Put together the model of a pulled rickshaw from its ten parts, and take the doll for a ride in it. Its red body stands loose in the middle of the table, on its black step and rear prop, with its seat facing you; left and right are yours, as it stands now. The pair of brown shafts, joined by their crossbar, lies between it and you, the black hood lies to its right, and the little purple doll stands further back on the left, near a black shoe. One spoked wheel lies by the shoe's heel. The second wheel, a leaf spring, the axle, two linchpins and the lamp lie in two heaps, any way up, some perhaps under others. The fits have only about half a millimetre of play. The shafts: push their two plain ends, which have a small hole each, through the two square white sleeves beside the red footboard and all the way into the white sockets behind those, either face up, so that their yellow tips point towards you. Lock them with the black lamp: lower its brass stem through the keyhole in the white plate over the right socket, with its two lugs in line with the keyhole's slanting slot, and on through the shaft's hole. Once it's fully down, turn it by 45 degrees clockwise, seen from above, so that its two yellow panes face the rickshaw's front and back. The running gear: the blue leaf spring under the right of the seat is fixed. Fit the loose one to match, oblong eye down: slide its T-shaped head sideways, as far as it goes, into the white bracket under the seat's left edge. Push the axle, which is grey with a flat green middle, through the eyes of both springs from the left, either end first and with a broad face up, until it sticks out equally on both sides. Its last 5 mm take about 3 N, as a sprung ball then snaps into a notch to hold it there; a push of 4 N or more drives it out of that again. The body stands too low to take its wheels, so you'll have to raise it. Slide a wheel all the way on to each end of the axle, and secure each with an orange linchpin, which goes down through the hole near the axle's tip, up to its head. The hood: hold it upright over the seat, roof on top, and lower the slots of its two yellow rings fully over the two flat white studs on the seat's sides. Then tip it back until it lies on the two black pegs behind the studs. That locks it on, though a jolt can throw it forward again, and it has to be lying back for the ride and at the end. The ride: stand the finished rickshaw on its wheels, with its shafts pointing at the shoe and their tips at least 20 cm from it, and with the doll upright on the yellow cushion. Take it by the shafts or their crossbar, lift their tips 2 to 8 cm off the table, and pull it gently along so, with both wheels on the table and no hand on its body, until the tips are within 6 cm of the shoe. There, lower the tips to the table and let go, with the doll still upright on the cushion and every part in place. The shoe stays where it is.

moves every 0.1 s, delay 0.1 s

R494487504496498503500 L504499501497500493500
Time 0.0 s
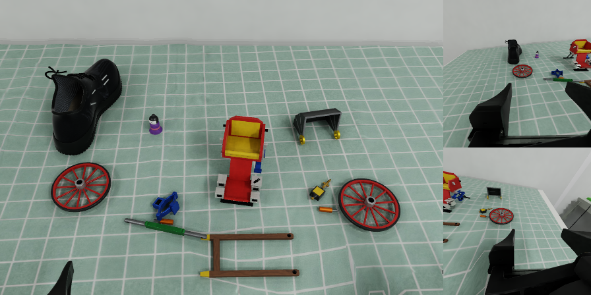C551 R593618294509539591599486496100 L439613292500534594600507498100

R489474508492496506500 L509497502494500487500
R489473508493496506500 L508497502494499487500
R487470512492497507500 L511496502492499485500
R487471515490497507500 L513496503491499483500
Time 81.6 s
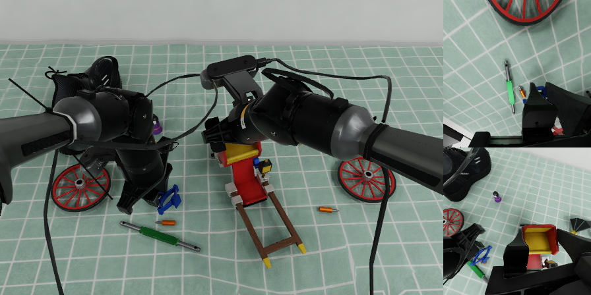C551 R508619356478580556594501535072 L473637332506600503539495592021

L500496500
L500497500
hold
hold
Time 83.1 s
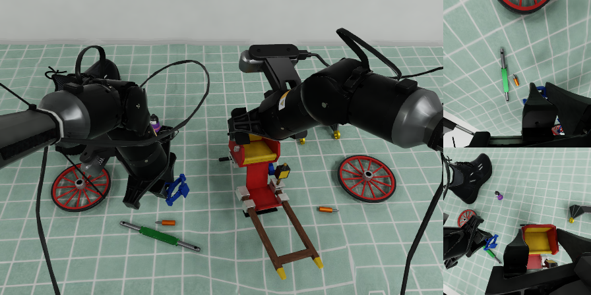C551 R516612350465582546593523529072 L478630333517598509529486595021

R512449501505506523490 L531468509505485480490
R514449502506506522490 L530465509505486479490
R515448503507507522490 L529462511506485479490
R517447503509509522490 L528460511506485478490
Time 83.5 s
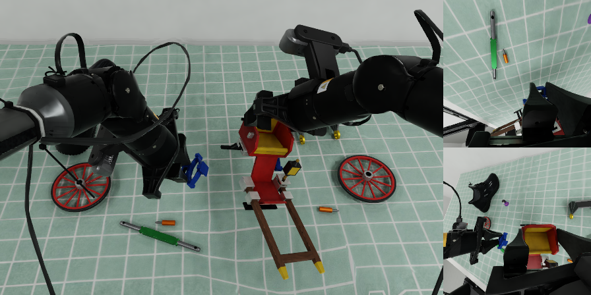C551 R521603348452574547588542523072 L487620335535592517510478597021

R518447504509510521490 L526458511505485478490
R512457505509508516490 L524457510505486478490
R506466507508505510490 L521458509504487479490
R501474507506503506490 L516469508503490485490
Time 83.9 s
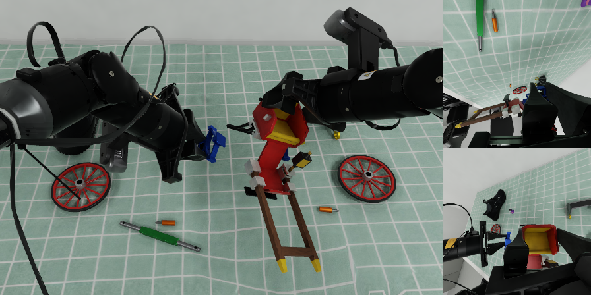C551 R526594347445564553582555518072 L495607337551582528490473596021

R500477507505502505490 L513473507503491487490
R501477507505502505490 L512476507502492488490
R500477506505502504490 L512476506502493488490
R500479505505502504490 L511479505502494489490
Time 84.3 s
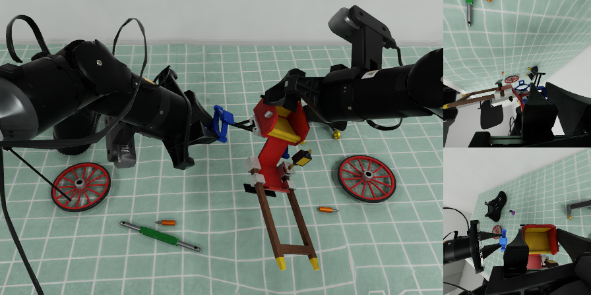C551 R526593347444563554581556517072 L498599339558574535478473594021

R499483504504501503490 L509483504502495491490
R500490503503501502490 L510490505502497494490
R500496502 L510497505502498496490
L511501504501498497490
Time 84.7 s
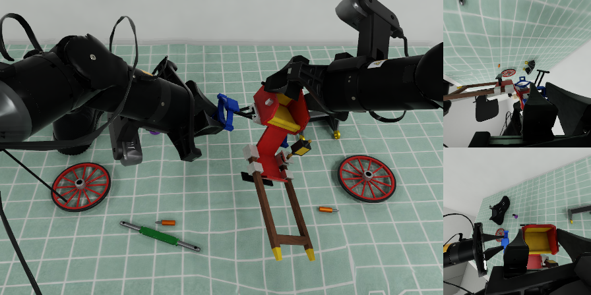C551 R526588348443559558579558519072 L500595339562569538472474593021

L511503505501498498490
L511506505
L510507505
L508506505
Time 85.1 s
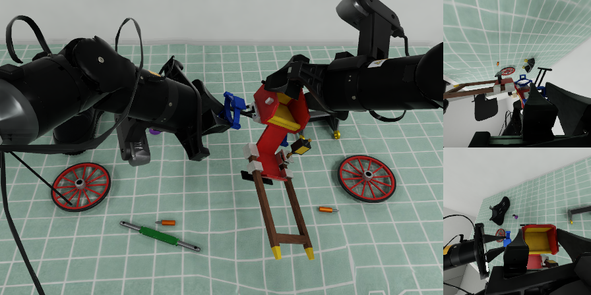C551 R526588349443559558579558519072 L503595340562568539471473592021

L505504504
L504503504
L504503504
L503503504
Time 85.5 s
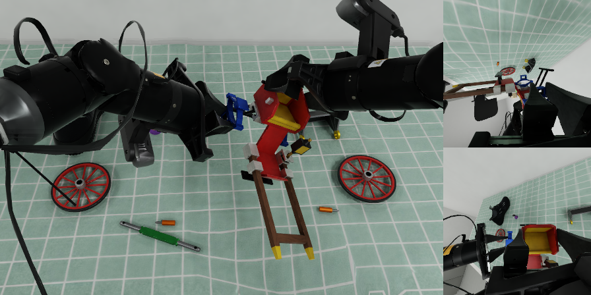C551 R526588349443559558579558519072 L504596340562568539471474592021

L503502503
L502501502
hold
hold
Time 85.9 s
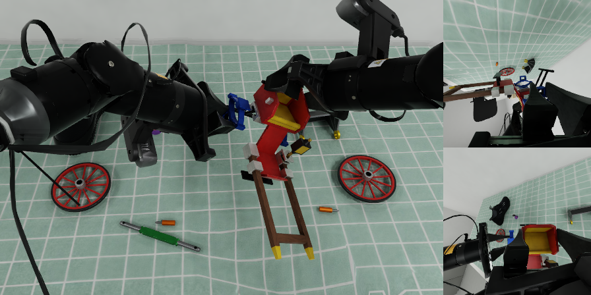C551 R526588349443559558579558519072 L504596341562568540471473592021

hold
hold
L500502498500500499490
L501503497500500498490
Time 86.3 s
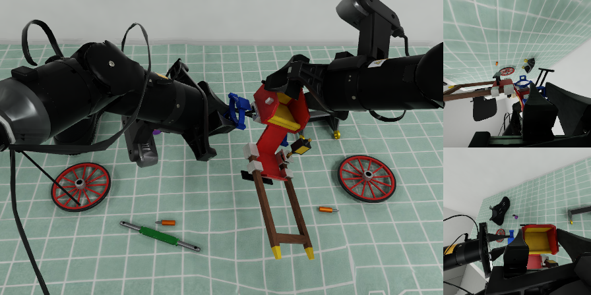C551 R526588349443559558579558519072 L504596341562567540470474592021

L502506497
L503508497
L502507498
L501506498
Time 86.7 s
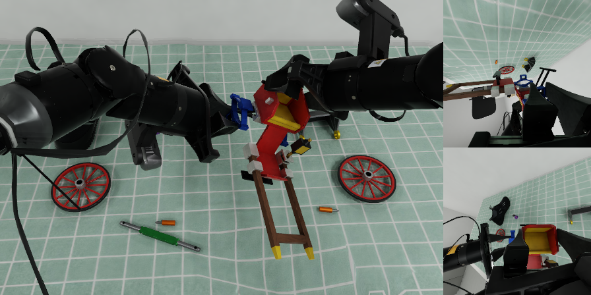C551 R526588349443559558579558519072 L506597341564566540469474591021

L500506498
L499505497
L499505497
L499505497
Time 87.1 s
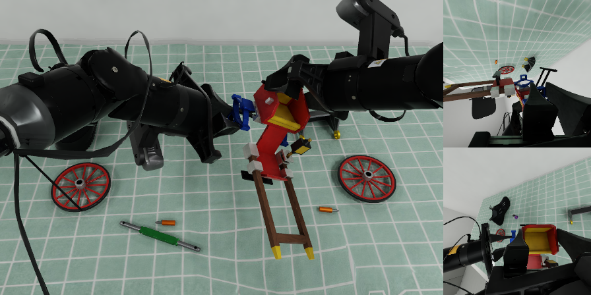C551 R526588349443559558579558519072 L506597341564565540469474591021

L499504498
L499502499
hold
hold
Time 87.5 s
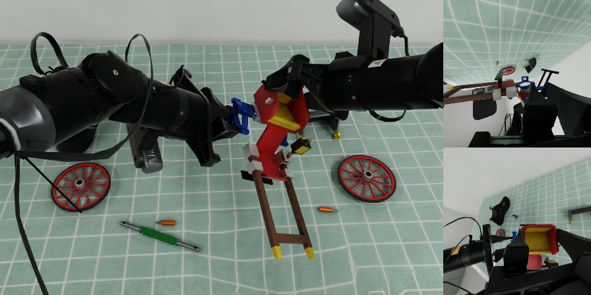C551 R526588349443559558579558519072 L506598340564566540469474592021

hold
L501501501
L503502501
L504502502
L505503502
L504502501
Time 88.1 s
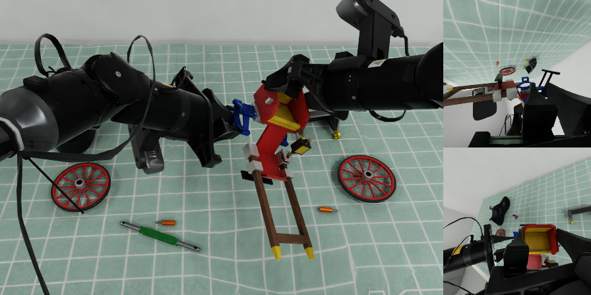C551 R526588349443559558579558519072 L506599340563566540470474592021

L503501501
L502500501
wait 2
L504501501499501500490
L506503501
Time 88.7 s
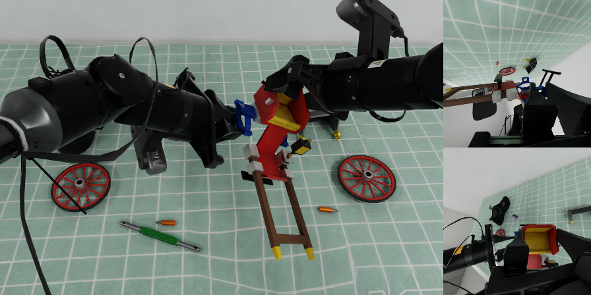C551 R526588349443559558579558519072 L507600341563566540470474592021

L505503501
L505503501
L507504501
L508505501
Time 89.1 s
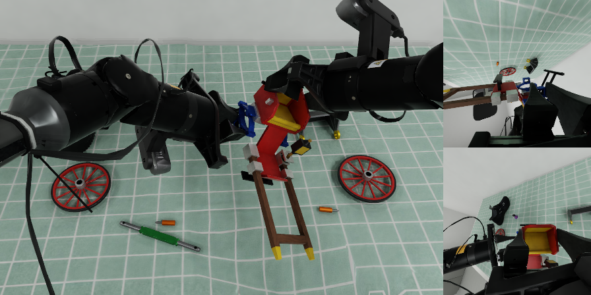C551 R526588348443559558579558519072 L509601341564567539470475592021

L505504501
L503502500
L502501500
hold
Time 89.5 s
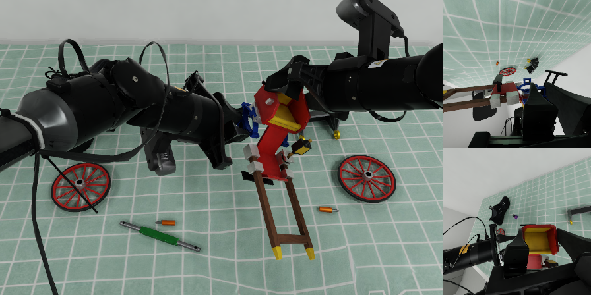C551 R526588349443559558579558519072 L510602341564566539470475592021

hold
L501500500500500500514
L500499499
L500500499500500500508
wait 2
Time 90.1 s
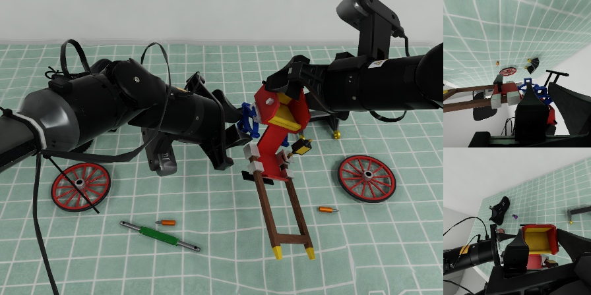C551 R527588349444559558579558519072 L510602341564566539470475592032

L498499500
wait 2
L490492495
L482484489
L477488479499504506500
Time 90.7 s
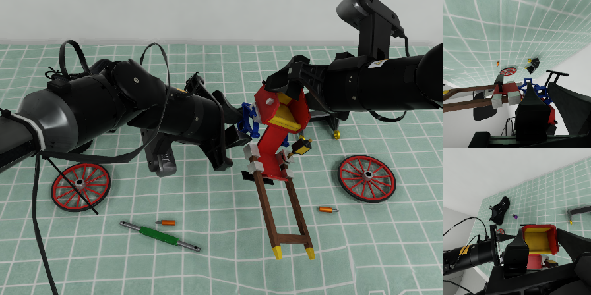C551 R527588349444559558579558519072 L509601340564566539470475592031

L474497472499508511500
L474512467498511516500
L475520466497512518500
L475523470497512519500
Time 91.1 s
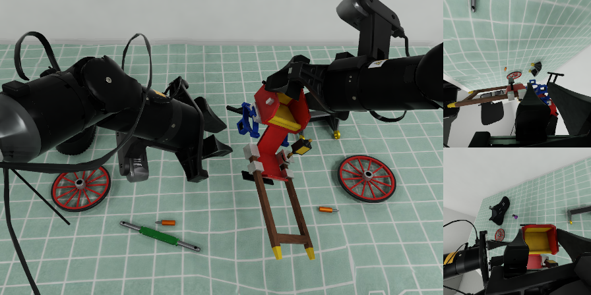C551 R527588349444559558579558519072 L503600334560572535478473594031

L475524472497512520500
L475526474496512520495
L476528476495511520495
L476529480494511520500
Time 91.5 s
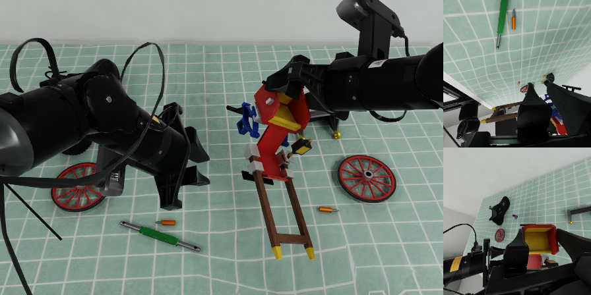C551 R527588349444559558579558519072 L494609324546586524498474597027

L477530483494511520500
L478533486492511520500
L478535487492510520500
L484525490493507515500
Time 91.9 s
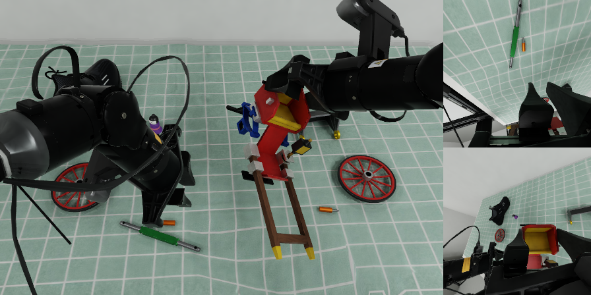C551 R527588349444559558579558519072 L488618320530594515514480597026

L485521492494507514500
L485519493494506513500
L486518494495506512500
L489512496497505509500
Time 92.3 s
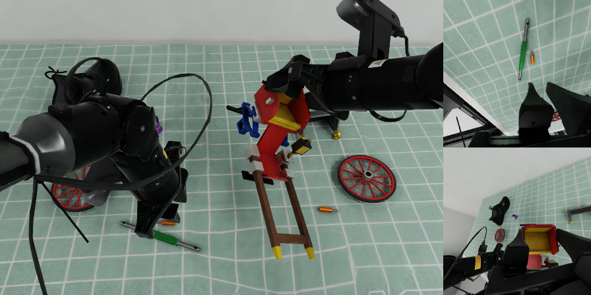C551 R527588349444559558579558519072 L484625318517598507523489597026

L490509497497504508500
L490509497497504508500
L490509496497504508500
L491508497497503508500
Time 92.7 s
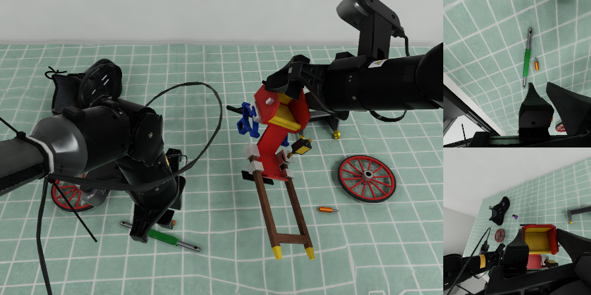C551 R527588349444559558579558519072 L481628317510599504528493596026

L491508497497503507500
L491507497497503507500
L492506498497503507500
L494504498498502505500
